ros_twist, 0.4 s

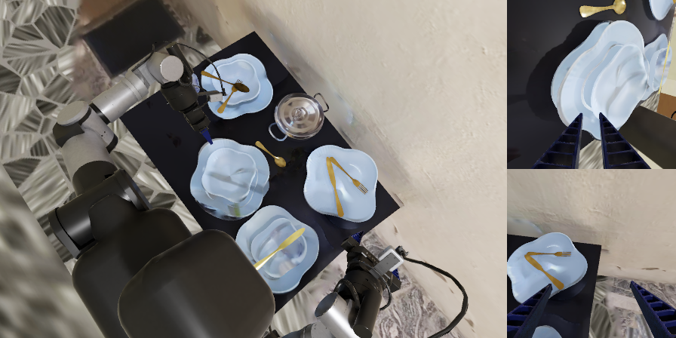R 433 -217 218, 80 14 -59, 14 -99 -4, 103. L 270 351 111, 3 -62 -78, -6 -78 62, 24. Camera 164 -13 1098, 15 19 -97, 78 -62 0

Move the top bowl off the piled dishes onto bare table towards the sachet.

right_twist: {linear: {x: 0.000, y: 0.000, z: 0.000}, angular: {x: 0.00, y: 0.00, z: 0.00}}
right_gripper: {position: 0.103}
left_twist: {linear: {x: -0.024, y: -0.018, z: -0.013}, angular: {x: -0.12, y: 0.04, z: 0.10}}
left_gripper: {position: 0.024}
